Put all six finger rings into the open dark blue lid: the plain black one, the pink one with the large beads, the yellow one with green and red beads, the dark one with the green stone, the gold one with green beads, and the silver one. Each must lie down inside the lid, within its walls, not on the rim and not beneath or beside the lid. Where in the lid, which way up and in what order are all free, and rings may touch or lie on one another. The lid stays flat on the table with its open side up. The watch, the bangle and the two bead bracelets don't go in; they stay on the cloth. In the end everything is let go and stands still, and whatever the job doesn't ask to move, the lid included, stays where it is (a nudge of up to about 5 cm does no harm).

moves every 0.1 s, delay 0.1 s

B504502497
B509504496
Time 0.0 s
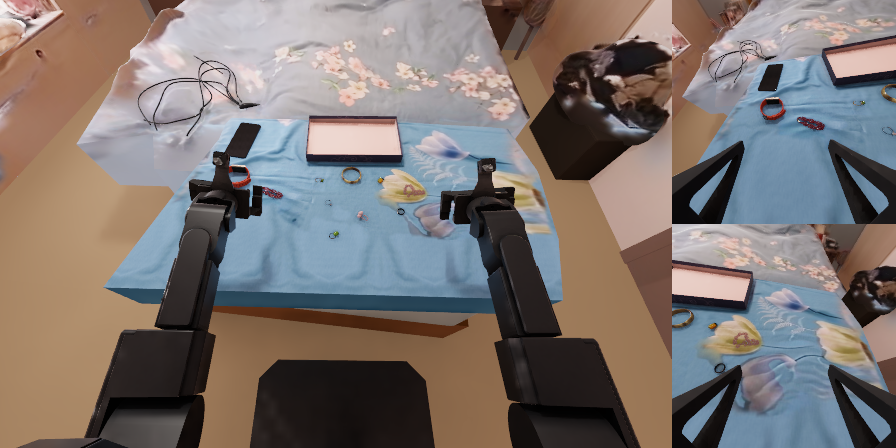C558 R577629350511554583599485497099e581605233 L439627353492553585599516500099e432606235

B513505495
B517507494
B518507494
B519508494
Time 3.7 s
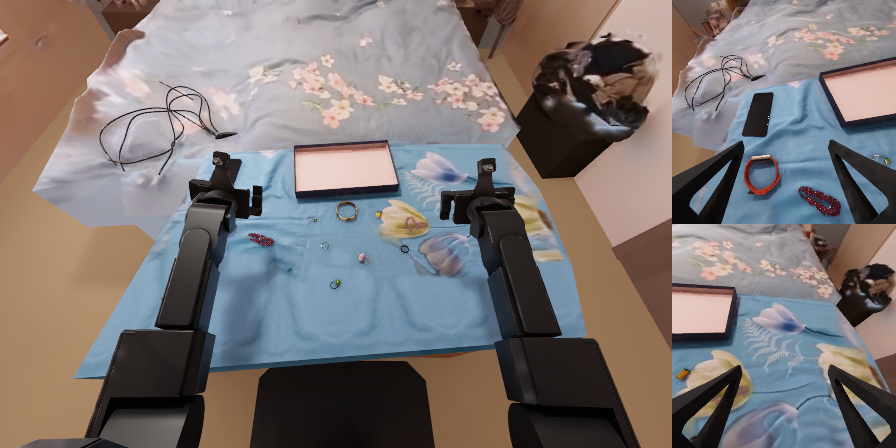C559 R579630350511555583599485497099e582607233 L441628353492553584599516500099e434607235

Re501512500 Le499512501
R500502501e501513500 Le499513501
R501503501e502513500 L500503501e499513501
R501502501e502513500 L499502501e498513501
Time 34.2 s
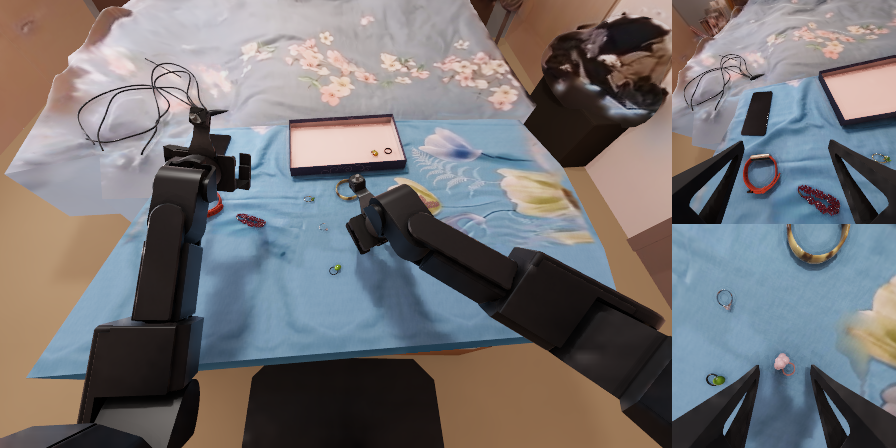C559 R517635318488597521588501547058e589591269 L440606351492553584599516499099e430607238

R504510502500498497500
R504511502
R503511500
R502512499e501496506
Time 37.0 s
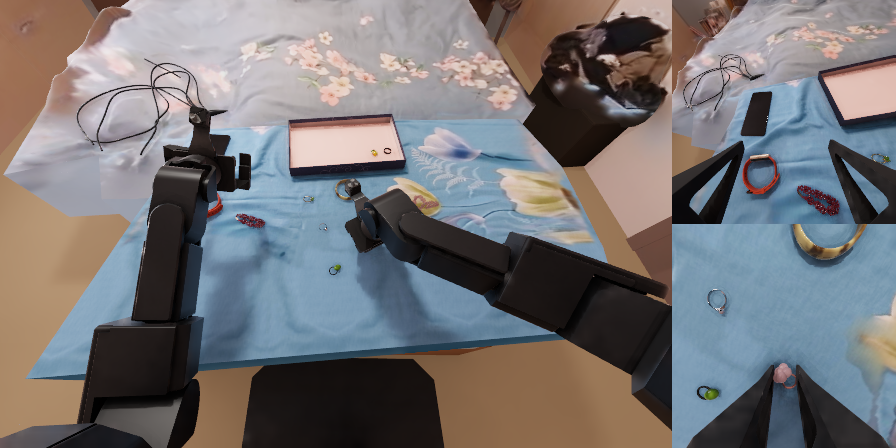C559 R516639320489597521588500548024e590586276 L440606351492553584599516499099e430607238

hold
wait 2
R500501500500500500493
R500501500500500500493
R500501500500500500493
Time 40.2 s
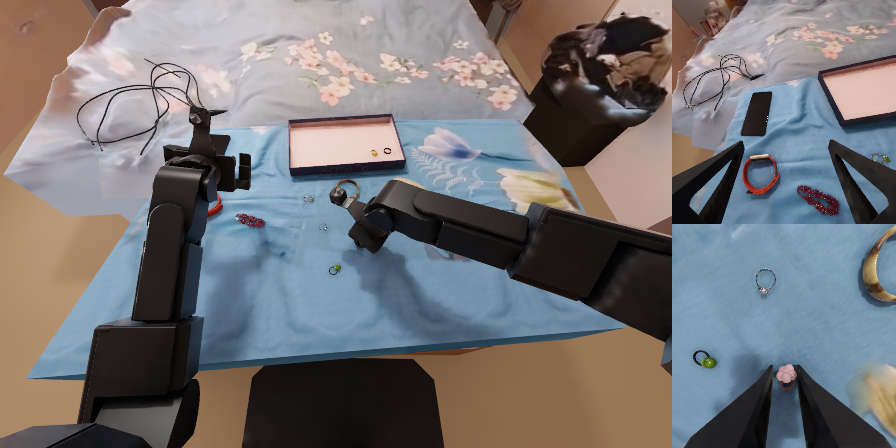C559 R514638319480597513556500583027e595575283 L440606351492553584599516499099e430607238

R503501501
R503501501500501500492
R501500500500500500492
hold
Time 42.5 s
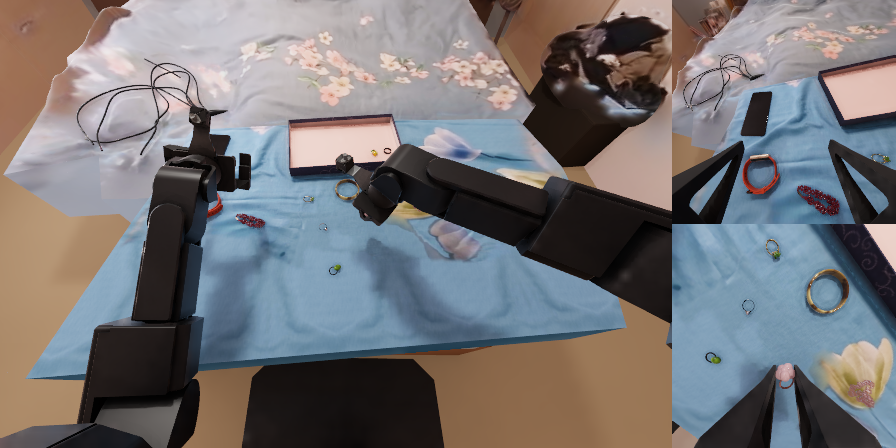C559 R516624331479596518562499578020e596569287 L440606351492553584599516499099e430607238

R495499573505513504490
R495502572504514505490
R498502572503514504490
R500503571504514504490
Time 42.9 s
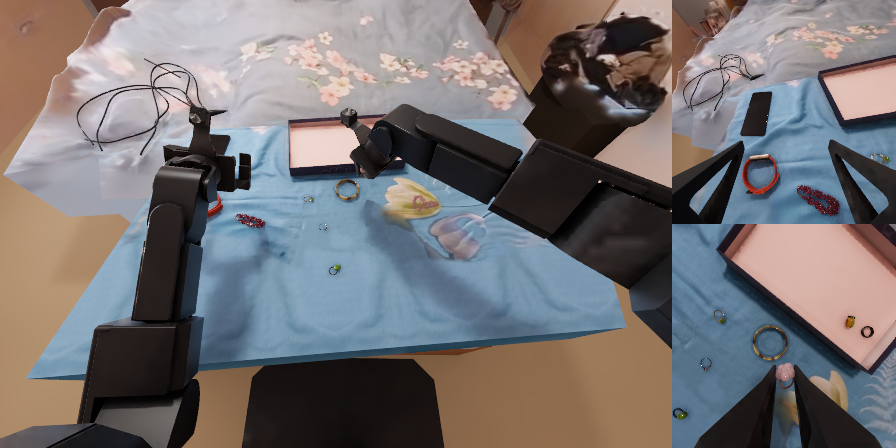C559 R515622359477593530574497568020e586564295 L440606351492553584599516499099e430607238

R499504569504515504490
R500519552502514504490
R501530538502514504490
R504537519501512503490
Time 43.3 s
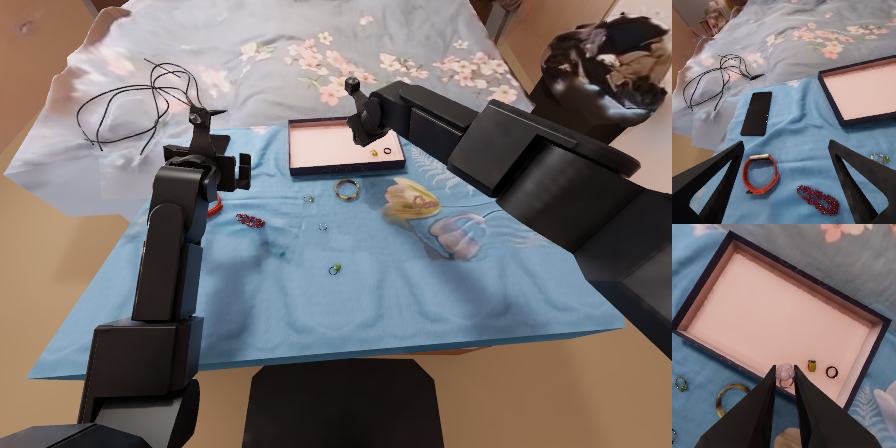C559 R514623384476587542584497554020e570559303 L440606351492553584599516499099e430607238

R505538506500511502490
R502528499500508502514
R498523494499505501514
R494513495499502501511
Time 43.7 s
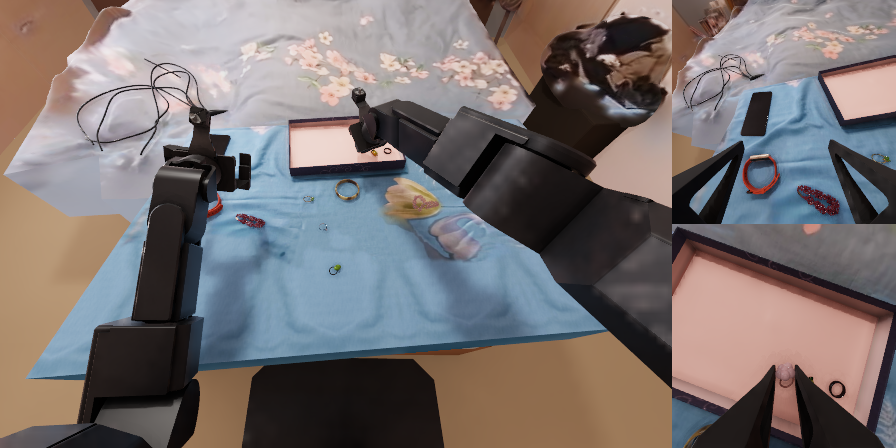C559 R517633389479585548590498543026e561560303 L440606351492553584599516499099e430607238

R493507496
R492504497
R493503497
R493503497
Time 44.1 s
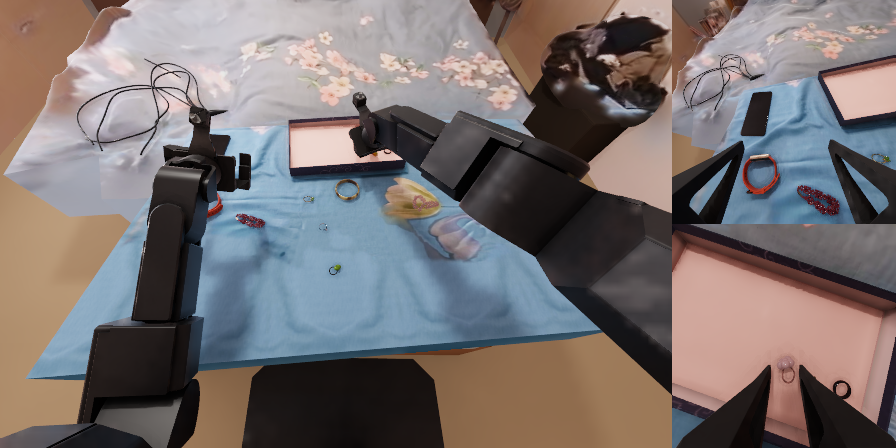C559 R517635388480586548591498542032e560561303 L440606351492553584599516499099e430607238

R493503497
R496503498
R499503498
R501503499
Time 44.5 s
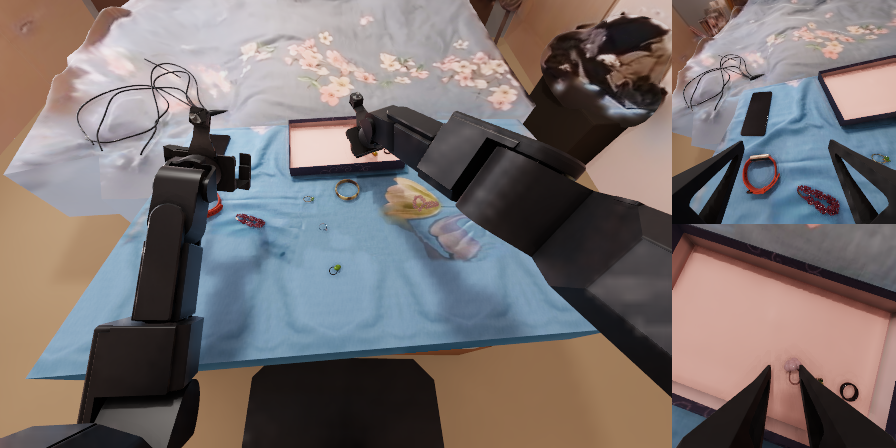C559 R515635388479585547591499542032e559561303 L440606351492553584599516499099e430607238

R501503499
R501503499
R501502499
R501502499
R500502499
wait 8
R500493499500501500500
R501484498500503500500
R508463494502503502500 L507505500494502500460
R522444494503504502500 L515508499488504500460
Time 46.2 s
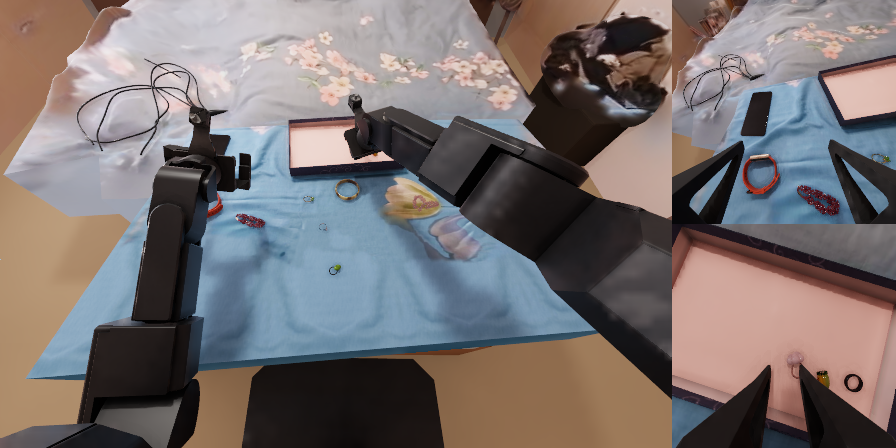C559 R515634385482587546592499538032e564563301 L440607350492555583599516499093e431607238

R540447489505503502500 L534513502485506499470
R550459484505502502500 L550521502482507499490
R556478478503503502500 L566532501478508498500
R559485479503505501500e554509469 L569537500476508498500
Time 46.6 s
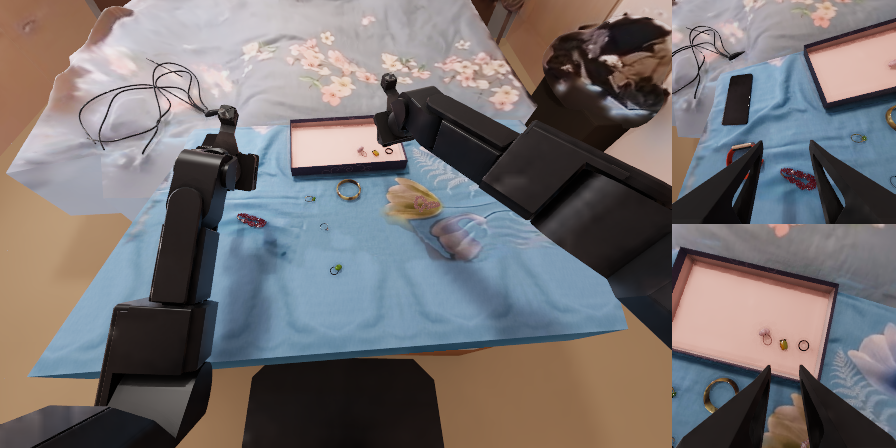C559 R530619380484586548595499532032e585564296 L450611349496570571598515490054e433607244

R545485485502504501500e539507474 L562538501476508498500
R534485490503504501500 L555540501476508499500
R523486496503504501500 L541538500477508499500
R514489498503503500500 L533535499478507499500
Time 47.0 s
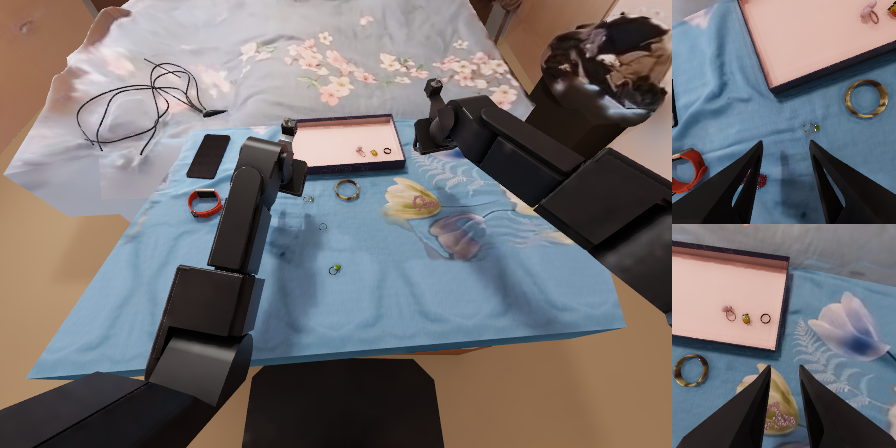C559 R552617371487586550597500524032e602567284 L475625349505591541597506475054e447605257

R507492501 L519526499483505500500
R501493502 L515519498488504500500e497491520
R502493504 L508511498493502500500e493494512
R503494504 L498507500497502503500
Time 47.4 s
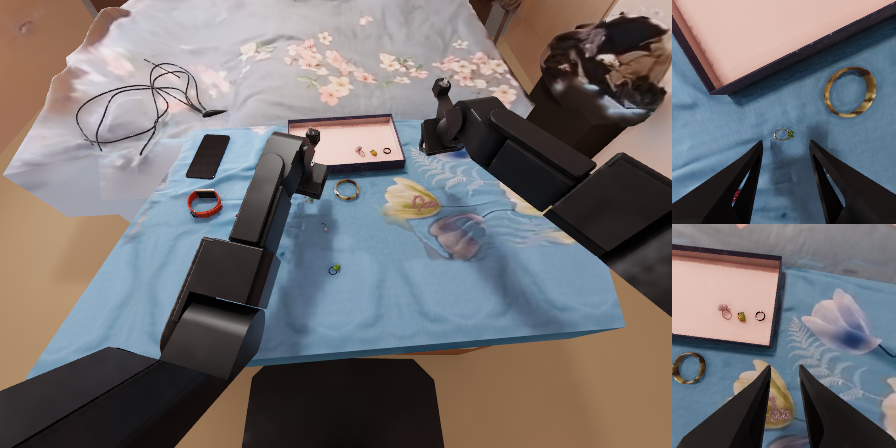C559 R554616370488585551598501522032e604568283 L484633348509597521595498468054e450602265

R503494504 L493505501
R503494504 L495504500
R503494504 L496504500
R502496503 L496504500
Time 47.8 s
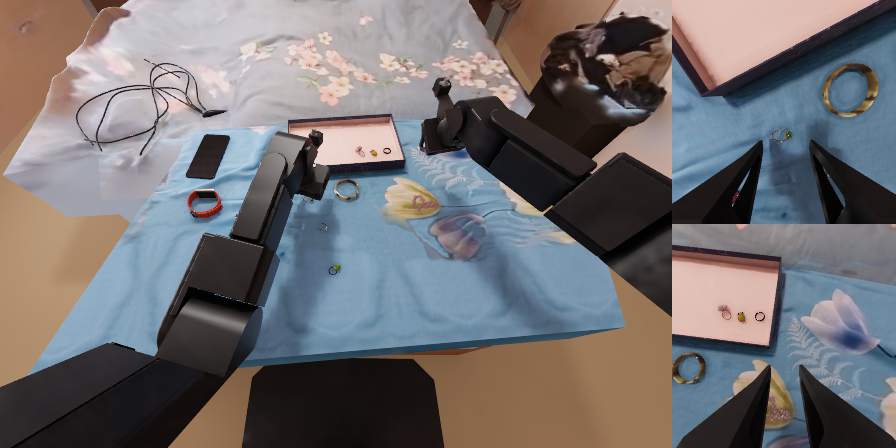C559 R554616370488585551598500522032e604567283 L484634348509598520594498467054e449601266

R501497502 L496503500
R500498502 L498502501
R500498502
R500499501
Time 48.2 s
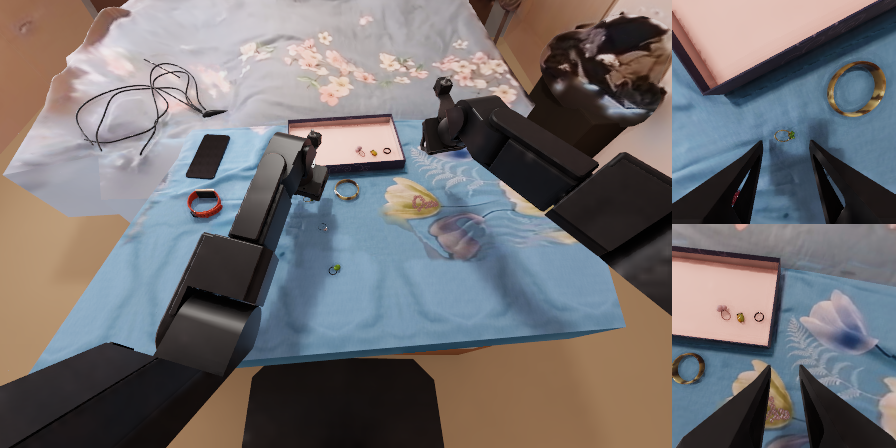C559 R555615370488585551598500522032e604567283 L483634348508598519595499467054e449601266

hold
hold
hold
L500505499
L500508499
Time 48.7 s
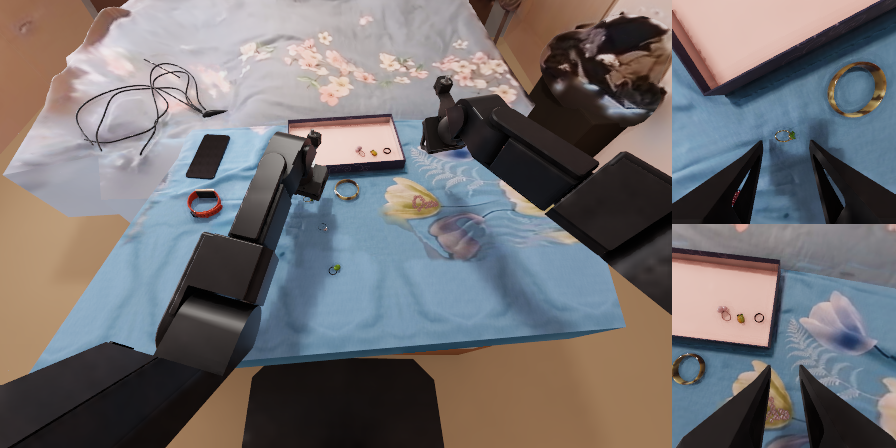C559 R555615370489585552598500522032e604567283 L483634348508598519595499467054e449601266

L499510499
L499511498
L499511497e491499501
L499511497e489499501
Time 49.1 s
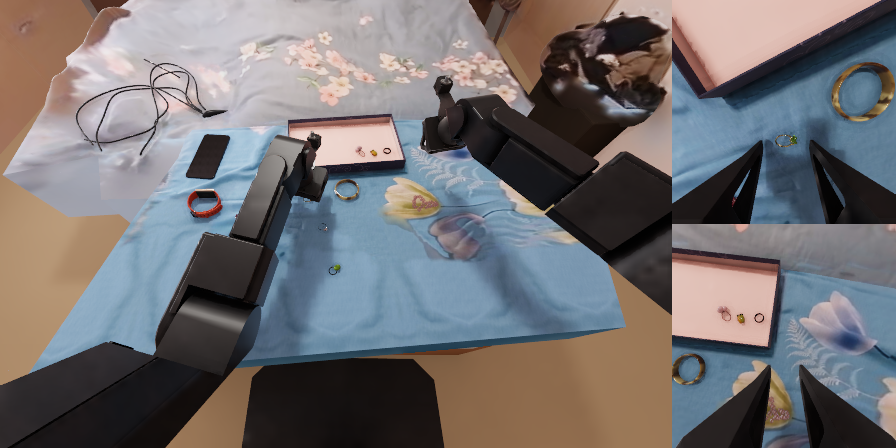C559 R555615370489585552598500522032e604567283 L483637348508598520595499468054e448601266

L498509498
L500504499
L503501499
L502501499
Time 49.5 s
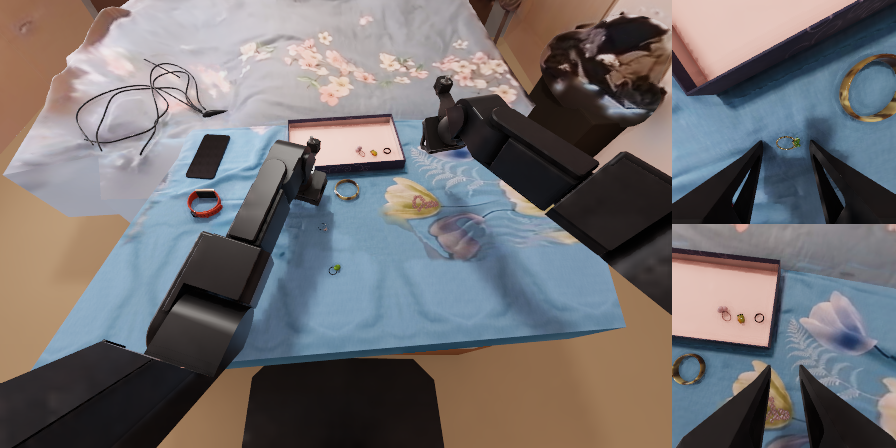C559 R554615370489585552598500522032e604567283 L483639348507598519595499468054e446600267

L502501499
L502501500
L502501500
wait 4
L501502500
L501503500
L501504499
L500503499
L500503499
L500503499
L500502499
L500502499
L500502499500500500460
L500503499500500500460
L500502499500500500465
L500502499500500500483
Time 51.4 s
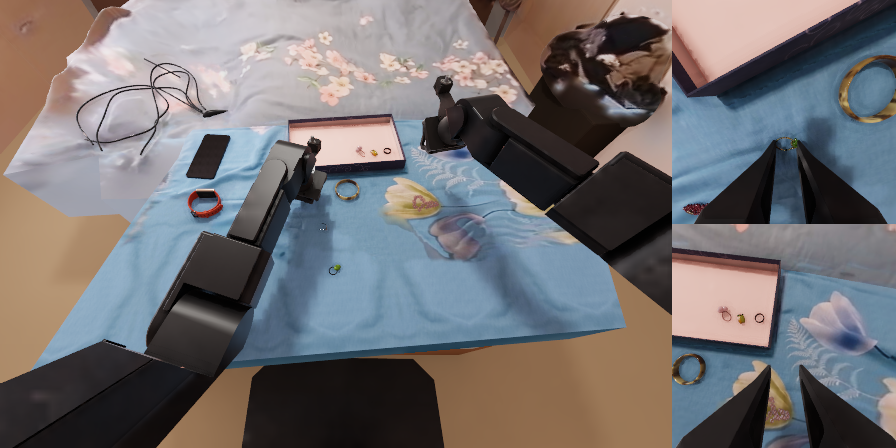C559 R555615370489585552598500522032e604567283 L483639348507598519595500467024e446600267

L500501499500500500483
L500501500500500500483
hold
hold
hold
hold
L500500500
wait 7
L500492501501500500507
L500485501
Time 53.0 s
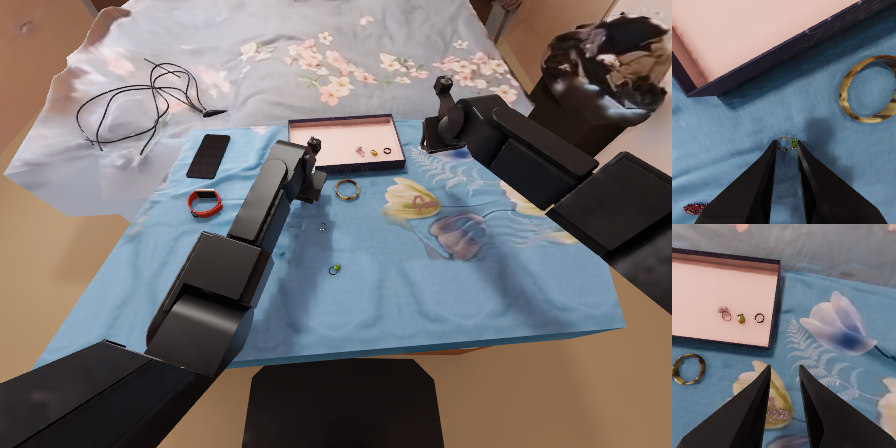C559 R555615370489585552598500522032e604567283 L483639348507598519595500467024e446600267

L500467510504500498500
L499453519507500497500
L496454545511500497500e490479532
L491464564512499497500e489469544
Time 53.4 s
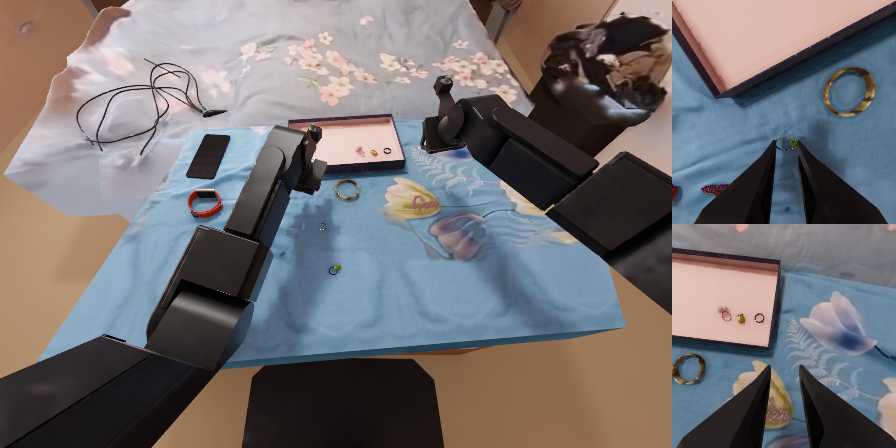C559 R555615370489585552598500522032e604567283 L484628352510597523594498466024e446598271

L483488566509498500500
L485508559506499499500
L488527542503499498500
L490539529502498498500
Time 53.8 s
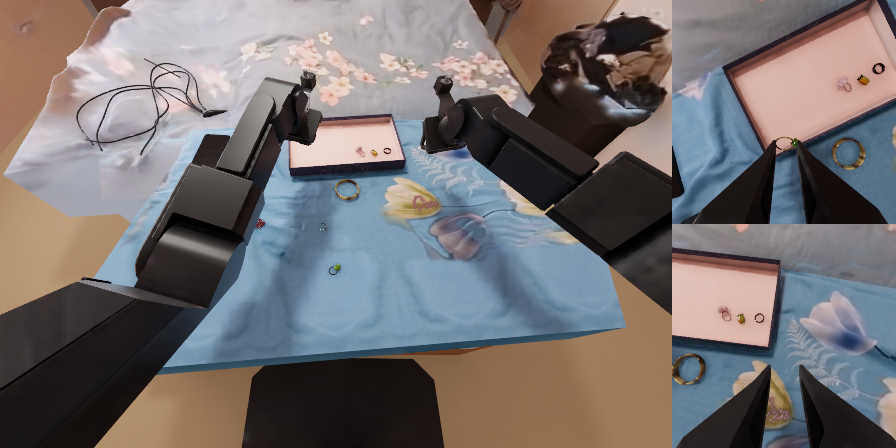C559 R555615370489585552598500522032e604567283 L482619379514590542594501466024e444586286

L493542512502498498500
L496540502502499499500
L501526498502500499514
L502520495500500499513
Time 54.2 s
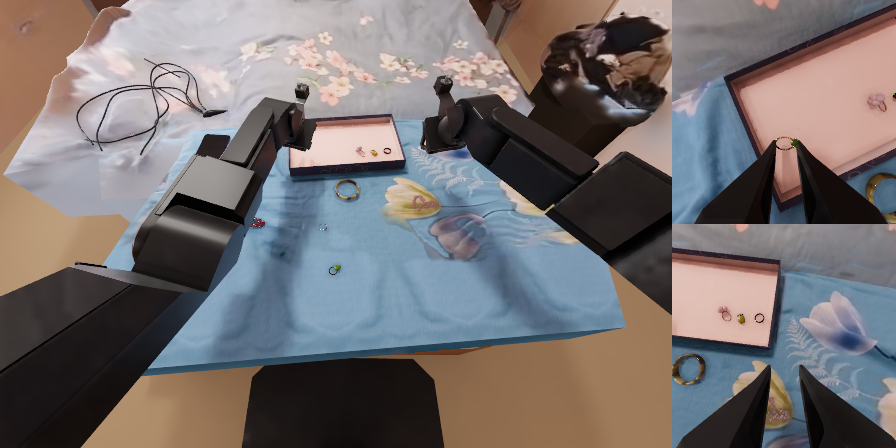C559 R555615370489585552598500522032e604567283 L479630387516586549595500468026e444582290

L504514495500501499509
L503510495
L503507497
L502506497
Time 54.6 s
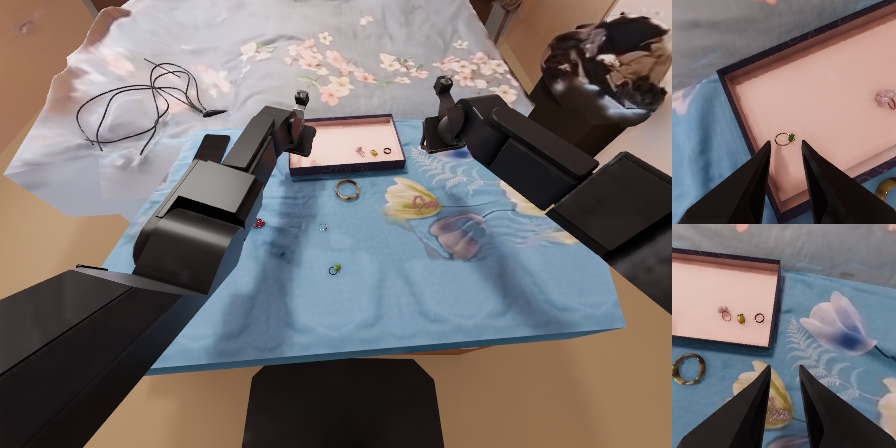C559 R555615370489585552598500522032e604567283 L479633386517585550595500468036e444583289

L502506497
L503505497
L502505497
L502504498
L501503499
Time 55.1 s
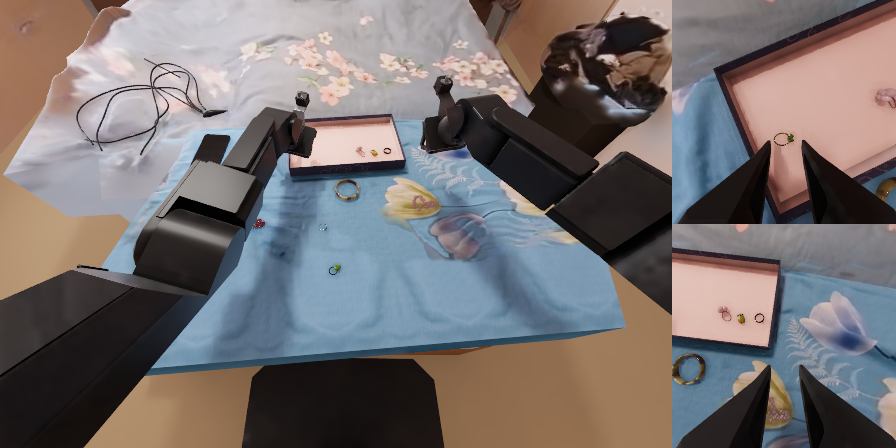C559 R555615370489585552598500522032e604567283 L479634386517585549595499468036e444583289

L501502499
hold
hold
L500492499
L501483498499501501500
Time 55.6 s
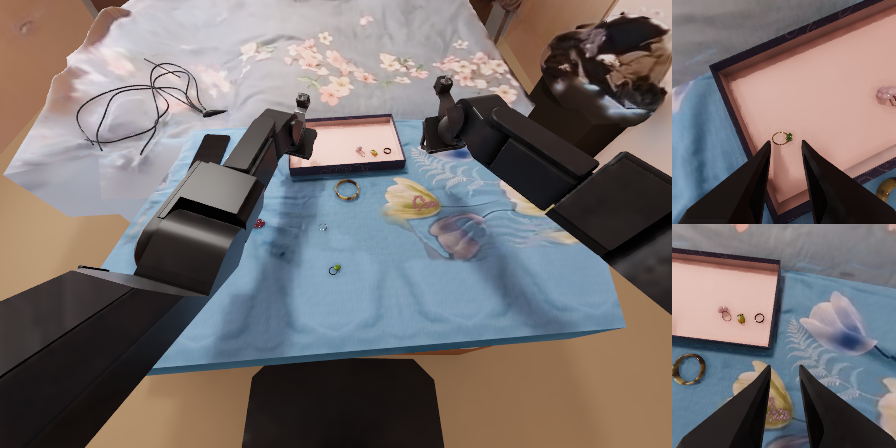C559 R555615370489585552598500522032e604567283 L479634385517586548595499468036e444583288

L506468483498504501517
L508454470498506502517
L512463453499507501510
L512477442498507502500
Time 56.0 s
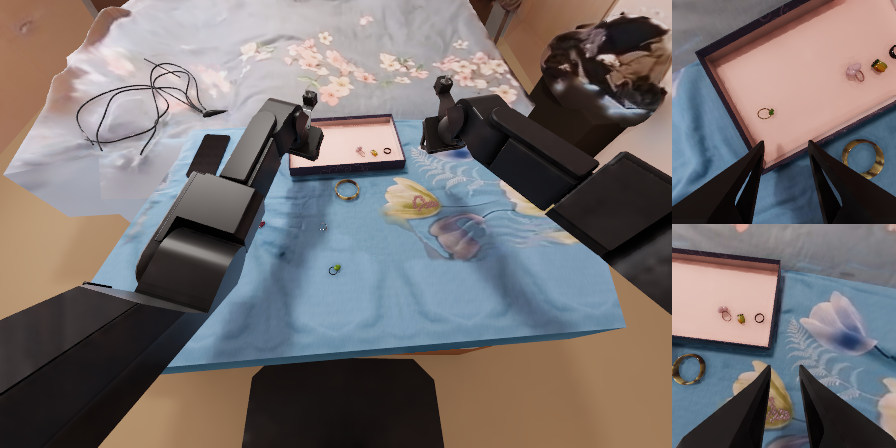C559 R555615370489585552598500522032e604567283 L483626373516591538592499462051e444589282

L515489434496507503500
L516491433495506503500
L515495440496503503500
L514501445496502503500e450487502
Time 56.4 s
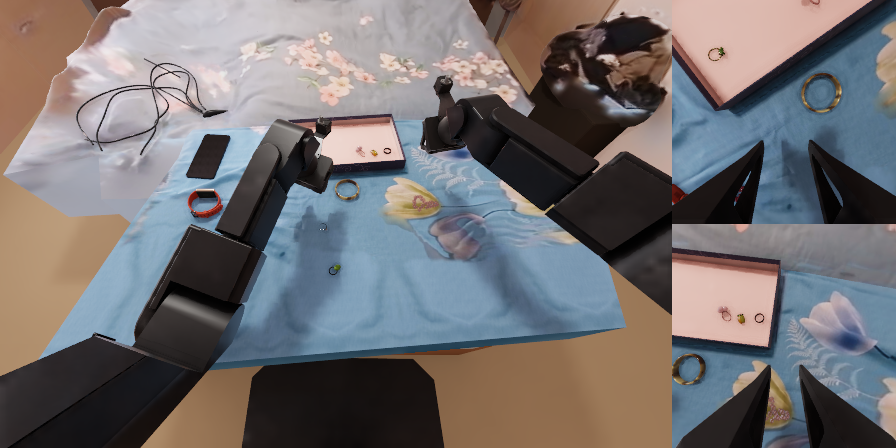C559 R555615370489585552598500522032e604567283 L489625346514596525589498455052e441598269

L507512458496503505500
L492521474498503510500
L506513486496498501500
L508511489496499500500e497497506
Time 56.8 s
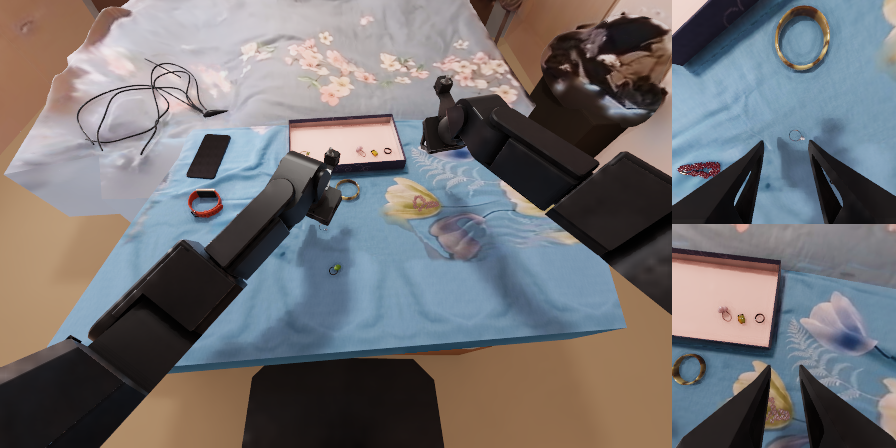C559 R555615370489585552598500522032e605567283 L491631330508598518590501456052e431597267

L503506495
L495502501
L492500504
L492500504
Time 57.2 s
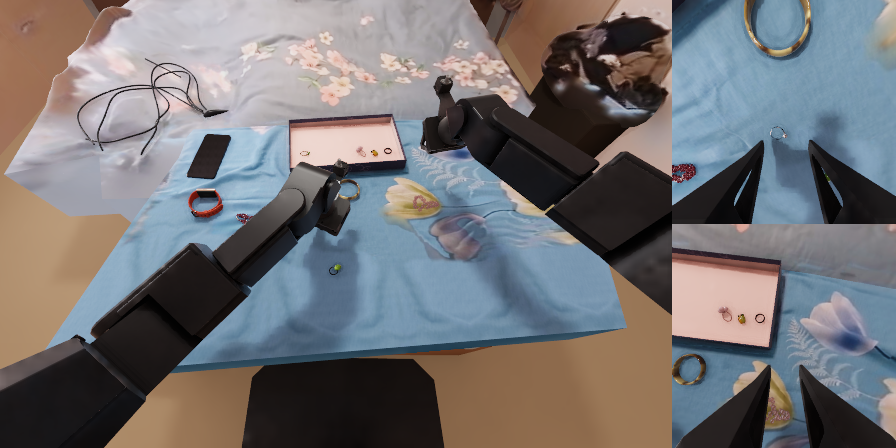C559 R555615370489585552598500522032e605567283 L495634326509599514589498455052e431596268

L493500504
L492500504
L494500504
L497500503
hold
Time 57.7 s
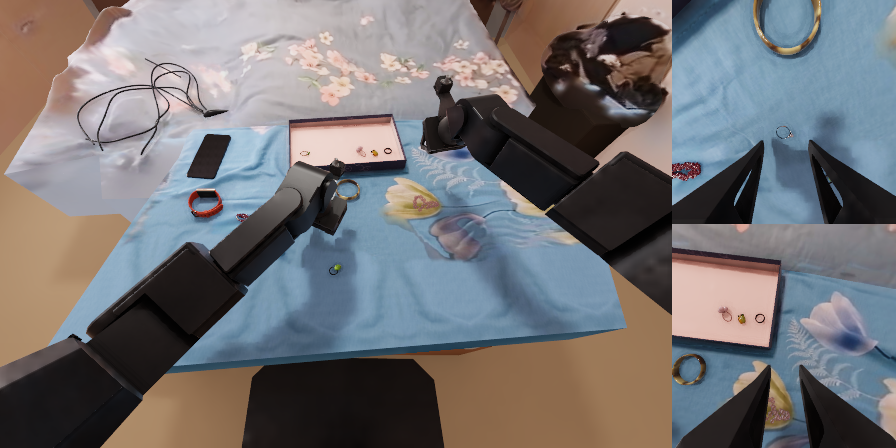C559 R555615370489585552598500522032e605567283 L493634327508599515589499455052e430596268

hold
hold
L499502502500504500500
L499504503500508500500
L496506504501508501500
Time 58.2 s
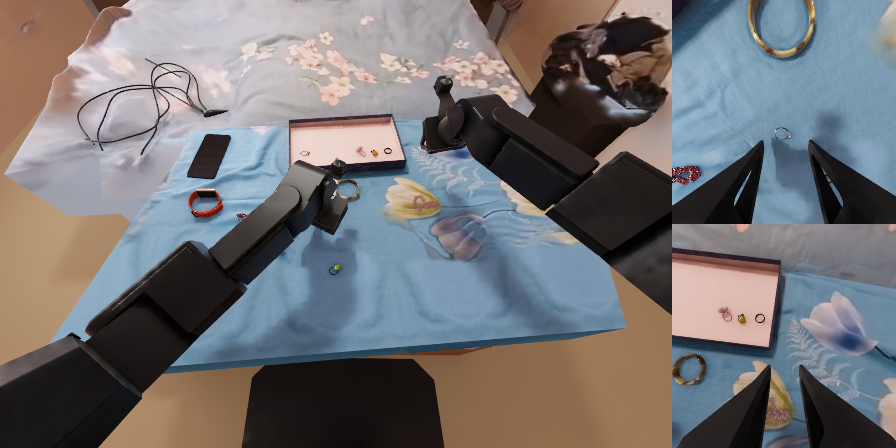C559 R555615370489585552598500522032e605567283 L493634328510598514588498452052e430595269

L498509501500507501500e487488512
L500511498499507501500e488487513
L495509501501507504500
L498508500500506502500
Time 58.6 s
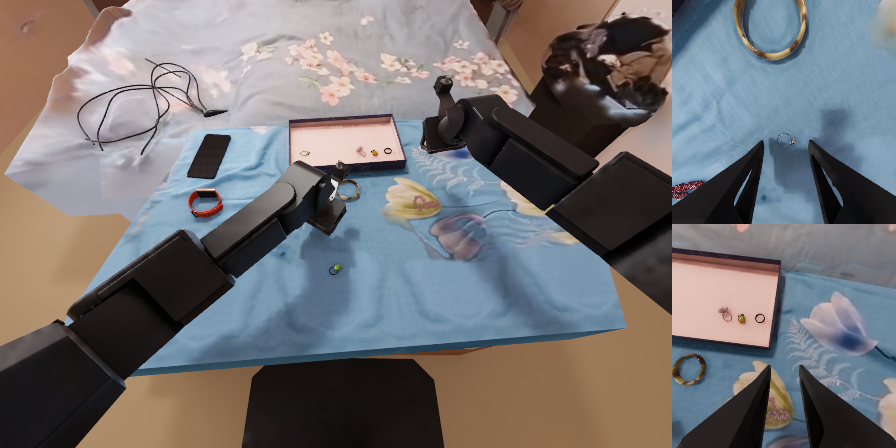C559 R555615370489585552598500522032e605567283 L493636329511598514582499443052e426591273

L501510497499507500500
L500506499500504500500e494493507
L497504499e494493507
L498501500
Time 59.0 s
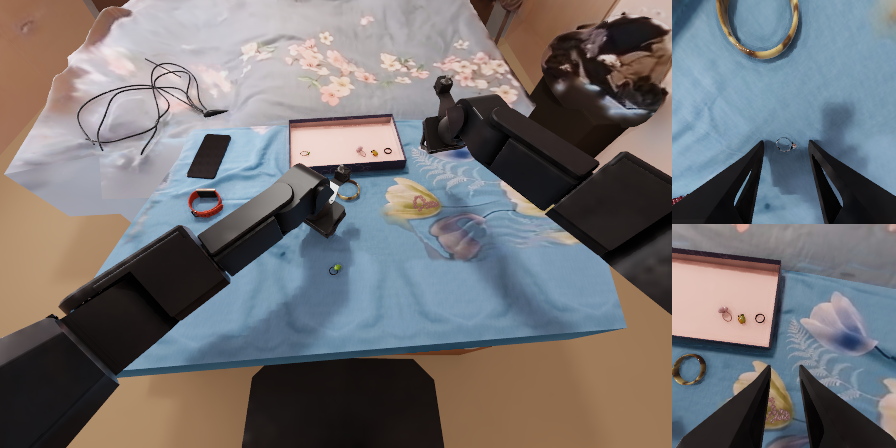C559 R555615370489585552598500522032e605567283 L493638329512598513579498439052e424590274

L502501498
L502502497
L502501498
L502501498
L502501499
L502501499
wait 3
L501502499
L500504499
L500505500
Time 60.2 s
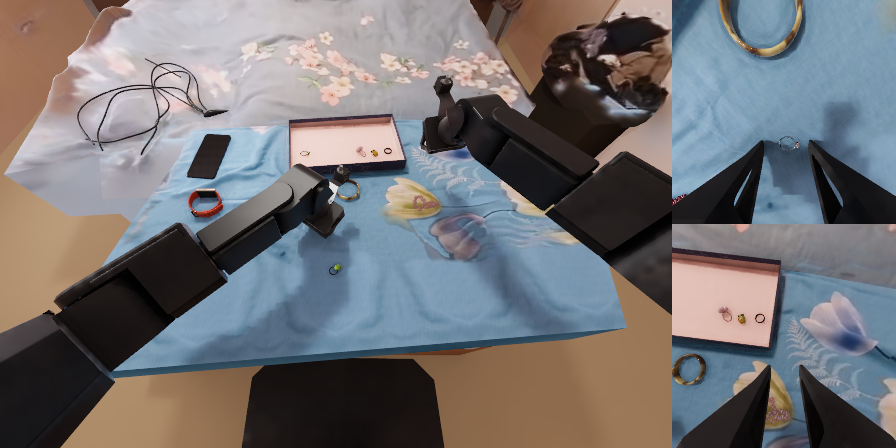C559 R555615370489585552598500522032e605567283 L492639329511598513579499438052e424588275

L500506500e499498503
L499507500500499501460e499498503
L498505499499500501460
L497504499499500501467
